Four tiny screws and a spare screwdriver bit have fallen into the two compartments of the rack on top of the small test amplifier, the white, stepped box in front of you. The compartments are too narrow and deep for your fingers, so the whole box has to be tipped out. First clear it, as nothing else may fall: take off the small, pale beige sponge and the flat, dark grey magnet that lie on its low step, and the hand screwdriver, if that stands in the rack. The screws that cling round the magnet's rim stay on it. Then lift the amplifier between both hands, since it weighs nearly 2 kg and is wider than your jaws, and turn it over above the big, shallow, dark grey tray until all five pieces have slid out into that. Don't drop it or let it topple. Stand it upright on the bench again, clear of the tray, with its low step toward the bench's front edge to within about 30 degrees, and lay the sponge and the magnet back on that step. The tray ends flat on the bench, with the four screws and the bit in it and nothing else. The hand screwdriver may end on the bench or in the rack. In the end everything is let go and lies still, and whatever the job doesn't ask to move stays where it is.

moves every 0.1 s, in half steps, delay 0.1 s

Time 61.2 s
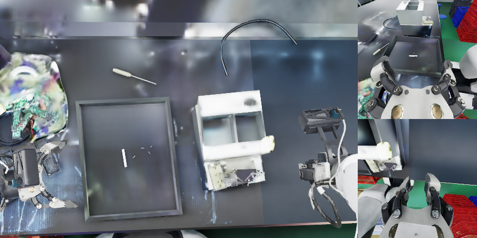C577 R587695265498598520599500513038e635628191 L465706262595526519520500402120e374649190

R518494505
R506498504e500492498
Re498484500
hold
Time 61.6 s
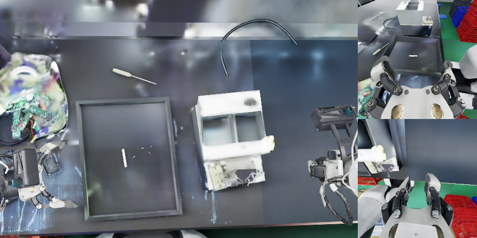C577 R590694266497598521599501511038e635631189 L465706262595526519520500402120e374649190

hold
hold
hold
hold
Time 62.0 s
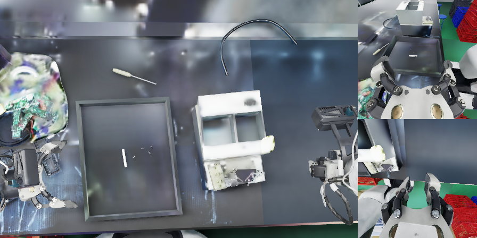C577 R590694266497598521599500511038e635630188 L465706262595526519520500402120e374649190

hold
hold
hold
hold
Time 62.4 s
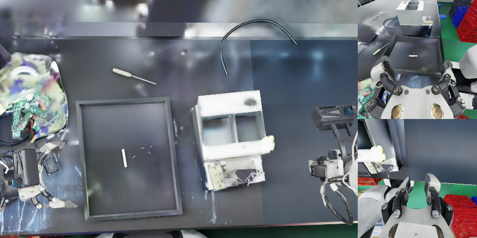C577 R590694266497598521599500511038e635630188 L465706262595526519520500402120e374649190

hold
hold
hold
hold
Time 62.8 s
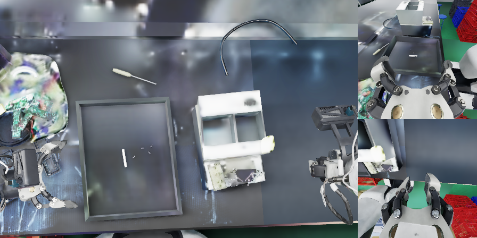C577 R590694266497598521599500511038e635630189 L465706262595526519520500402120e374649190

done
